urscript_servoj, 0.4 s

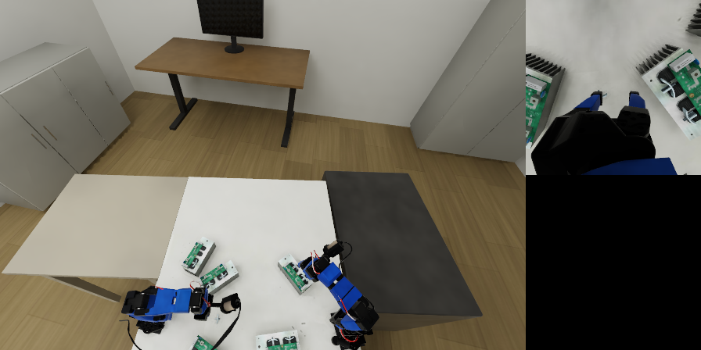R joints 60 -12 5 87 1, 149 -171 107, 11 11 -99, -75 -64 -16, 31. L joints -13 -13 21 81 86, 27 136 68, 0 -1 -100, 100 0 0, 35. Camera -80 -37 876, 64 3 -77, 7 -100 1
servoj([1.0515, -0.2033, 0.0940, 1.5267, 0.0196]) # right
rq_move(185) # right
servoj([-0.2343, -0.2226, 0.3649, 1.4189, 1.5076]) # left
rq_move(176) # left

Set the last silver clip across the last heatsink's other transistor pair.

servoj([-0.1241, -0.1241, 0.3760, 1.3174, 1.6549]) # left
rq_move(175) # left
